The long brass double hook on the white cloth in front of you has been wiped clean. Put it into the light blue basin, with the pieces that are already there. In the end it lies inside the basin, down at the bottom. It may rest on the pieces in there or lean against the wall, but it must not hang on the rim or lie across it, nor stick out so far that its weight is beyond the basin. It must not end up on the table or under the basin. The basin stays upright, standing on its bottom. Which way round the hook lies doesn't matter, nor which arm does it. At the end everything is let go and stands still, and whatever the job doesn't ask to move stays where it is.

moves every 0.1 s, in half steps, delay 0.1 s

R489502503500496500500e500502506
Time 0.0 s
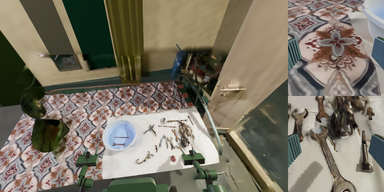C546 R584791367498562578600496506086e602782237 L378790372494536593600502506086e385784223

R456506512498488504500e495506518 L503496503
R410510522497476508500e496512540 L503496503
R369508531498462510500e494516561
R335506530500450511500e494518578
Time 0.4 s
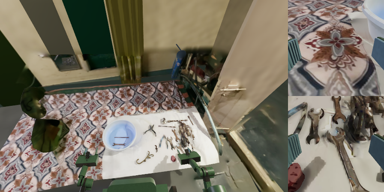C546 R570793370485563576598500520086e602783243 L378790372494536593600502506086e385784223

R310502524498440513500e494516595
R297496511500434511500e495514610
R292488497503428509500e494506622
R301486480504424504500e494498630
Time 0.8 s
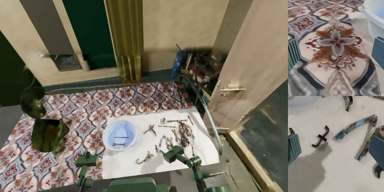C546 R530794373448561559579507561086e602786263 L378790372494536593600502506086e385784223

R318488466506424503500e497488636
R342492460506424500500e498476637
R374496458506428497500e498466637
R406500463504434496500e500456633
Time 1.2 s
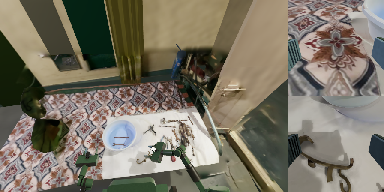C546 R494793365423560524533505594086e602783291 L378790372494536593600502506086e385784223

R434506472506442494500e502448623
R459506484504448493500e502442615
R479506495504456493500e502438603
R493504510504464493500e502438589
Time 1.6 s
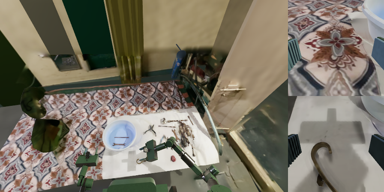C546 R482796360423563492491502600086e602772316 L378790372494536593600502506086e385784223

R501502516503472494500e501444574
R507498519503480494500e502452557
R507498516502486496500e499464540
R501498510501492499500e499480523
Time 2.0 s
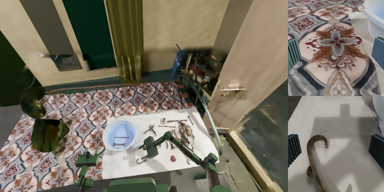C546 R484796363428566480473501596086e603761330 L378790372494536593600502506086e385784223

R497498503e498492507
R494498497
R496498496
R496498496
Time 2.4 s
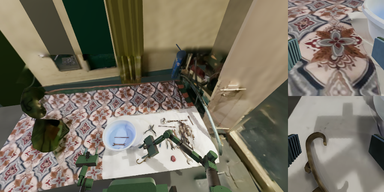C546 R484796364429567478471500596086e603759333 L378790372494536593600502506086e385784223

hold
R497504489500490500500
R496510479500478500500
R495512474500476500492e458516496
R493512476500476500492e453520492
R492514474497476500493
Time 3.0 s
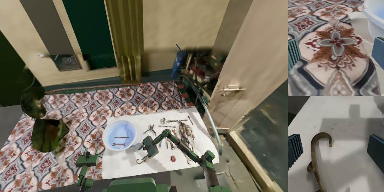C546 R483798360433567469457499590081e598760334 L378790372494536593600502506086e385784223

R493514476497476500495
R495518477500474500493
R493516481500474500495e450506500
R492518483500486500495e459518486
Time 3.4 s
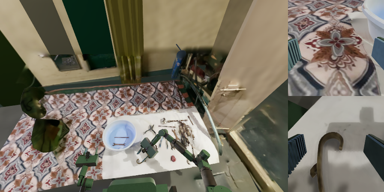C546 R483802356440567456441500581072e591761334 L378790372494536593600502506086e385784223

R489518483
R492522486
R490522490
R493512493
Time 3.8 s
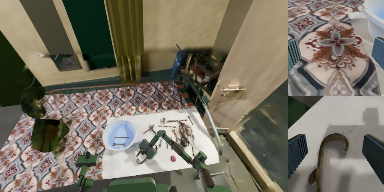C546 R481805353442567454438500578069e586763332 L378790372494536593600502506086e385784223

R496512493
R494516494e486514486
R496512496e486512486
R496508496
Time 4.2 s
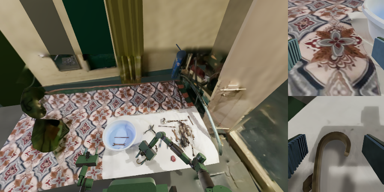C546 R480809352442567454438500579069e584765331 L378790372494536593600502506086e385784223

R496510496
R497506497500500500460
R499502499500500500460
R499500499500500500460
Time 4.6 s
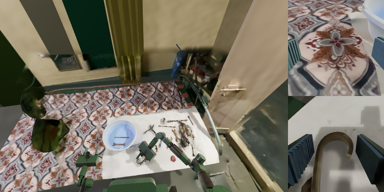C546 R480810351442567454438500578048e583766330 L378790372494536593600502506086e385784223

R500500500500500500460
R500500500500500500460
R499500499500500500460
R500490500
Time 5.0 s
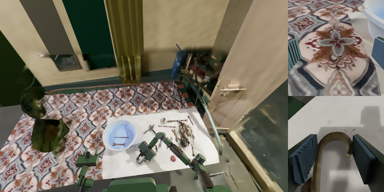C546 R479810351442567454438500578043e583766330 L378790372494536593600502506086e385784223

R500480500
R500476500
R500476500
R499474501
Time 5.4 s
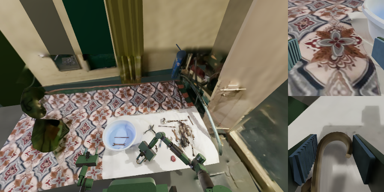C546 R479807351442567454438501579043e584765330 L378790372494536593600502506086e385784223

R500474500
R500484500
R500496503
R500500500
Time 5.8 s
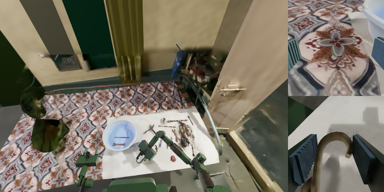C546 R479804351442567454438500579043e584764331 L378790372494536593600502506086e385784223

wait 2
R490488510500504500490e494496506
R467458532504512502490e483486517
R438420557510522502490e468474528
R415384573513530505490e455464537
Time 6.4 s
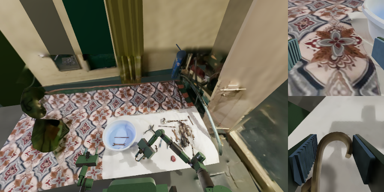C546 R475798356439568459444500583043e582762333 L378790372494536593600502506086e385784223

R404358576511534509490e450456540
R406346570510534513490e450452540
R418350556510530516490e454456533
R437376538505524514490e466464525
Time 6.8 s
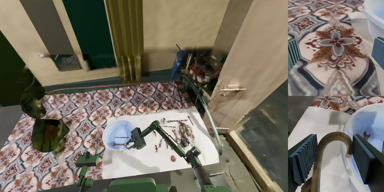C546 R456769371427566481466491594043e572754341 L378790372494536593600502506086e385784223

R461422520503514509490e478476515
R486468508501506504490e491490505
R496494501
hold
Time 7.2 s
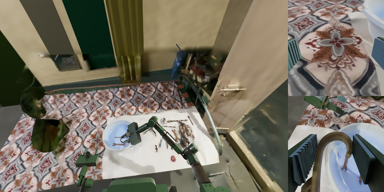C546 R449756375422562489476487596043e568750344 L378790373494536593600502506086e385784223

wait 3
R497502508500504500490e497500500
R484512532497514500490e487504495
R469524563493530501490e473506490
R457538585491542503490e459510484
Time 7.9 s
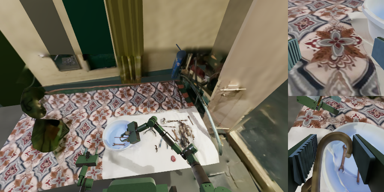C546 R447757380421562495484488598043e565750343 L378790373494536593600502506086e385784223

R454552602491550503490e450512479
R454564608490554501490e441512473
R458574607491554503490e436510470
R464582595493554504490e434512466
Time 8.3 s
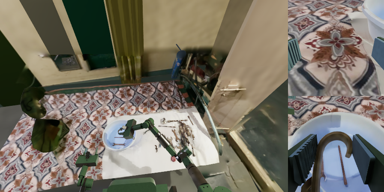C546 R438769403424561521522495597043e555752339 L378790373494536593600502506086e385784223

R470586579494552503490e436510465
R472584560496544501490e437506463
R475580540499536501490e441504465
R477570522500530503490e450504465
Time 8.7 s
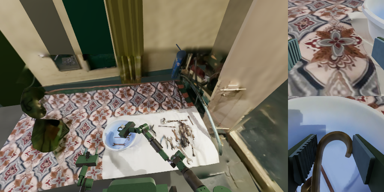C546 R433788419435562544556500583043e543754331 L378790373494536593600502506086e385784223

R479556509501522501490e458502471
R483542502501514501490e468500478
R489524500501506501490e482500487
R496508498e493500496
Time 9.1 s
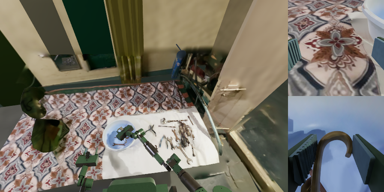C546 R430799421441561554568500574043e535755326 L378790373494536593600502506086e385784223

hold
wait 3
R500508500
R499516499501502499490
R499514499
